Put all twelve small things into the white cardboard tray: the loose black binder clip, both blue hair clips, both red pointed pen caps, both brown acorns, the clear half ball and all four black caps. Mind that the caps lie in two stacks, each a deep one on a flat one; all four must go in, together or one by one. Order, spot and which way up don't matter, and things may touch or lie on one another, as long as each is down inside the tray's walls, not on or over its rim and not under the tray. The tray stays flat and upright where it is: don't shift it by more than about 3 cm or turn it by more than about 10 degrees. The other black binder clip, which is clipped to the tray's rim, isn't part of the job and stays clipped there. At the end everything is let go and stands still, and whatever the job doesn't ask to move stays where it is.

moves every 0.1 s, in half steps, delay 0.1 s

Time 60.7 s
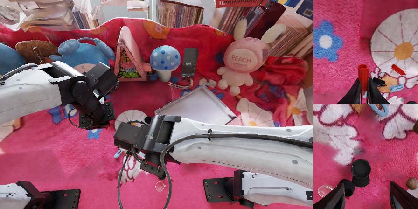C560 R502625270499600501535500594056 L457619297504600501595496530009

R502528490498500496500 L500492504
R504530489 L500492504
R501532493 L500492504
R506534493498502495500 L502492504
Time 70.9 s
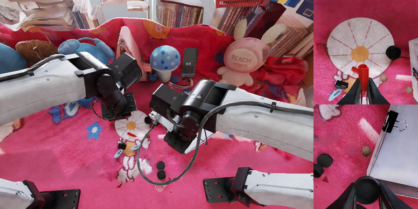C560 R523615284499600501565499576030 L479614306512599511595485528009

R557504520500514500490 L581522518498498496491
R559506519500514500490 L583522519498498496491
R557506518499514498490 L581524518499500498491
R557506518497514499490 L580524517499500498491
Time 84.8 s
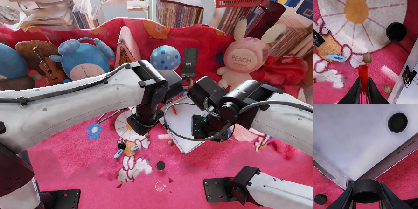C560 R543617290498600506599502488031 L496616294497600497574504567009

R544490548508496499490 L562496511515530495491
R547490551508496499490 L566502514517532494491
R544490548508496499490 L561500514516528493491
R544488553508494499490 L564498511516530493491
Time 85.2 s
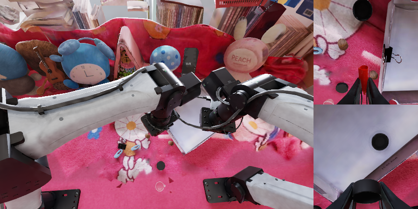C560 R550617297499600508599503485031 L508616294503600503584496554009

R547488560509496500490 L569498513516532491491
R542486560509496500490 L563500513515530493491
R542496564512496501490 L561510510514530492491
R544508568512496501490 L562518511515532489491
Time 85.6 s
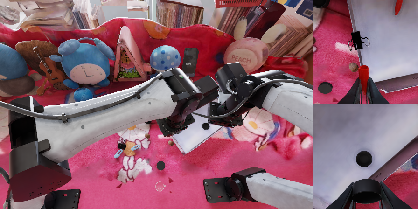C560 R558619304500599510598502482031 L520616294512599508591486539009

R542512560509498500490 L555520510514528492491
R530532541504496500490 L538534507510526493491
R521550532505496502490 L529548507508524494491
R517572519 L518564501505524496491
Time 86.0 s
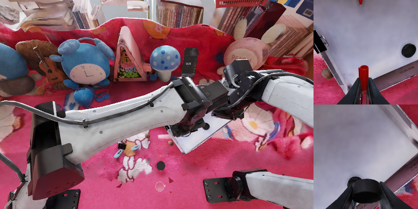C560 R564624313500599516598503481031 L532619297523596513593474525009

R512552503 L499560492500518504491
R506534499 L486566489497512508491
R502522505 L485568491497506508491
R502516505503498501515 L482564490497504508491
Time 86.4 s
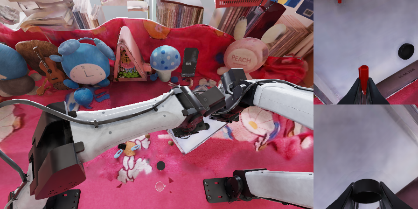C560 R565633313499599515598503481031 L534626297526596513594472518009

R503510501500498500515 L481556491495502509491
R504500505500498500513 L481542491497502508515
R503496507 L483532492497500508515
R503464507 L483524492497500508511
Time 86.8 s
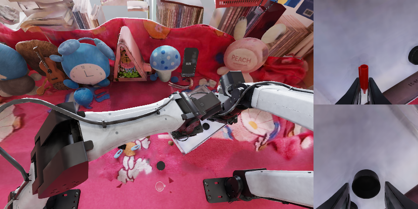C560 R565635312500599514598503481044 L533631297525596513595473517023

R503434507 L483522492497500508500
R502422519507498501500 L483520492496500506500
R480398520521492502500 L479478492497502508500
R461386496520484500500 L472436491497502508500
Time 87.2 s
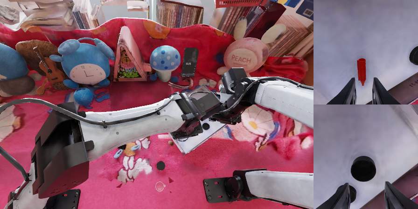C560 R565627310500599510598502482044 L532631296524596512595475517023

R448406482520482500500 L459416492498508505500
R444434484522486499500 L455408498502512499500
R449460475515490500500 L438404495502514499500
R457474469512494497500 L423418491500514500506
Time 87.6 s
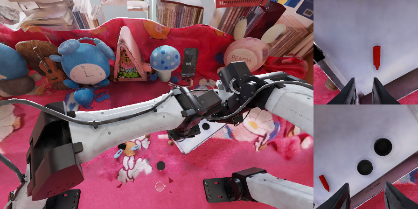C560 R555617304497599516600504495044 L526623292517598507598482512023

R463484466509496496500 L406444492499514503506
R465488466509496496500 L393470491497514508500
R479488477507500497500 L413482493499510507500
R484488479507502497505 L415482492499512507505
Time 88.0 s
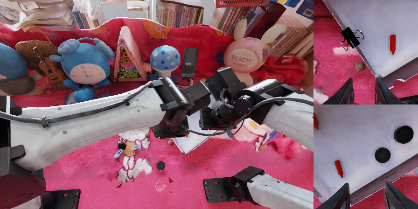C560 R547616297496598519600504502044 L513618290515599505599485506028

R481488478507500497505 L409480488498512505500
R475490474507498497500 L398478487499512507500
R484490483508500499500 L418476493500510504500
R486490484508502499500 L417478491500512504500
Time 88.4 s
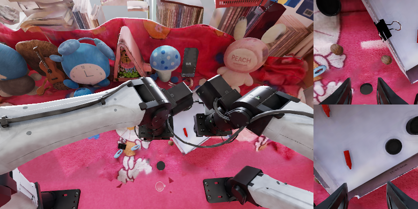C560 R542616293496598520600503506049 L502617288511599503599489499033

R484488483508500499500 L407484487499512507500
R478488479508498499500 L394486484499512507500
R487488486507502497500 L416484490500510504500
R479488479510500498500 L415486488501512506508
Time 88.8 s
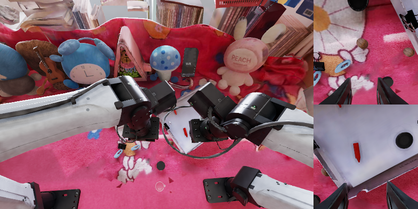C560 R538616289495598521600503510049 L490616286508600501599492493033

R467488471510496498500 L407492485500514509508
R459488464511496500500 L398494483500514509500
R455488459513496499507 L413506493501512508500
R450488457513496499507 L428520502501512508500
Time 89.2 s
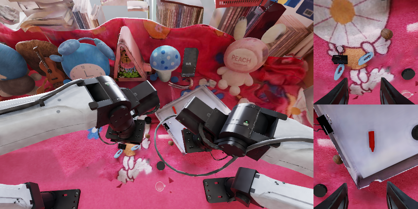C560 R531616281493597523598502518052 L479616284505600499599495486040

R445488457513496499500 L434536506500512511500
R456484476512502501500 L447528509501508508500
R449482479513502505500 L463522510503506507500
R438484475516498506500 L475522513505504506500
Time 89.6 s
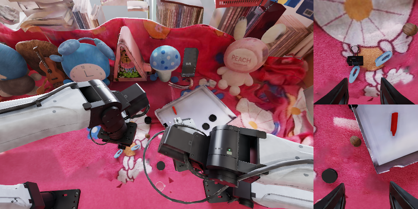C560 R524617272495597524597499525055 L474621284502600497598498481040

R430490470516494506500 L477526513503504507500
R441488481514498507500 L474528510502502510500
R451496494512502508500 L470528507500500511500
R457504502511502510500 L470524507500498509500
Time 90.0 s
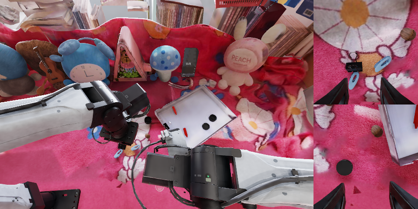C560 R516620266494596527595498530055 L475623286502600499597497478040

R462508504510500508500 L472522506500496509500
R473510503511498504500 L474520505500496509500
R485514505509498500500 L473520503500496509500
R489512505508498499500 L473516503501496508500
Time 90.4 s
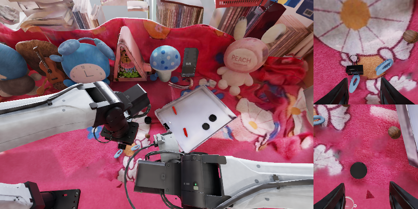C560 R511623265490595529595501532055 L475624286502600498597498478040

R490510507508500499500 L473516503501496508500
R487508506509498500500 L473516503501496508500
R489508505509498500500 L473516503501496508500
R489508505509498500500 L472518502500496509500
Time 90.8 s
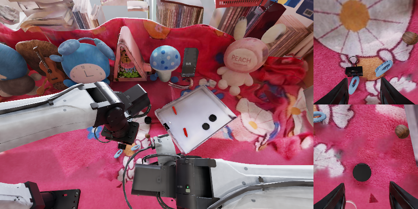C560 R510626264490595529594500533055 L475624287502600499597497478040

R492504506507500501500 L472518502500496509500
R495498509506502499500 L472516502500496509500
R497494508506502499500 L472516502500496509500
R495494509507502501500 L472514502501496508500
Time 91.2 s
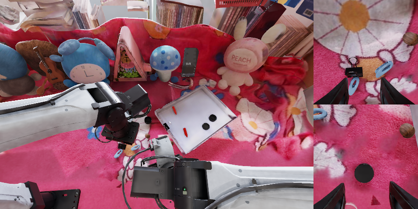C560 R509627264490595529594500533055 L475625287502600499597498478040

R495492509507502501500 L472514502501496508500
R495492509507500501500 L472514502501496508500
R495492509507500501500 L471512500501496506500
R495492509507500501500 L471512500501496506500
R495492509507500501500 L477508502501498506500
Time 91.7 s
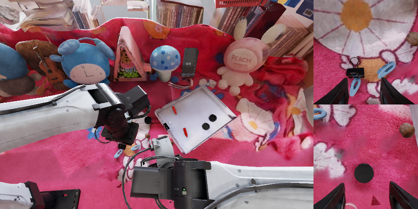C560 R509627264490595529594500533055 L474626286500600498598499478040

R495492509507500501500 L482502504
R495492509507500501500 L483502506
R495494509 L484502503
R496494506 L484502503
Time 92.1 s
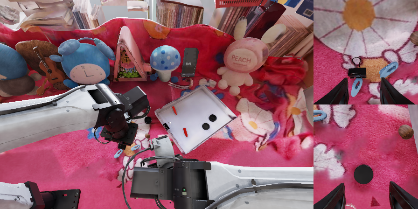C560 R509627265490594531594499533055 L474626286500600498598499478040

R495496504 L484502503
R495496502 L484502503
R496496500 L484502503
R496496500 L486502502
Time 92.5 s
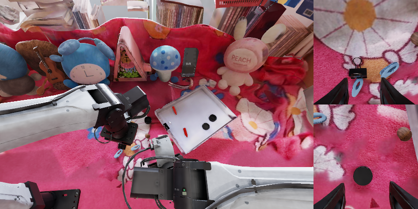C560 R509626265490594532594499533055 L473626287499600499598500478040

R496496500 L489500500
R496496502 L494498501
R496496502 L496498500
R496496502
